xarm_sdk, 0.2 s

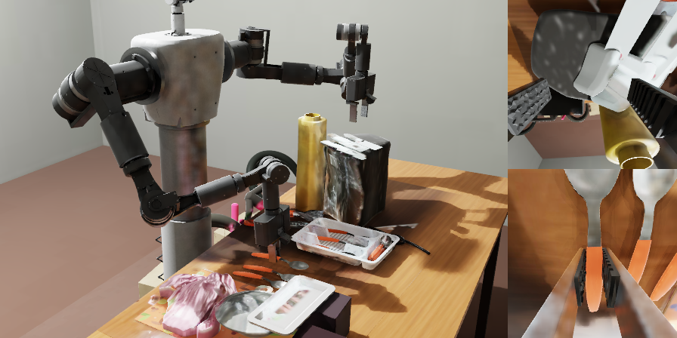R 450 -121 34, 8 0 -100, 5 -100 0, 15. L 459 398 352, -1 -2 -100, -1 -100 2, 80. Camera 1299 -1473 894, -53 78 -34, 83 56 0
right.set_servo_cartesian([450.2, -120.6, 33.8, 179.8, -4.6, 2.7])
right.set_gripper_position(159)
left.set_servo_cartesian([458.6, 398.0, 352.5, 179.0, 0.3, -0.4])
left.set_gripper_position(850)

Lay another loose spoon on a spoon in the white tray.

right.set_servo_cartesian([458.1, -109.8, 69.0, 180.2, -5.2, 2.2])
right.set_gripper_position(0)
left.set_servo_cartesian([457.6, 398.4, 350.5, 179.0, 0.3, -0.3])
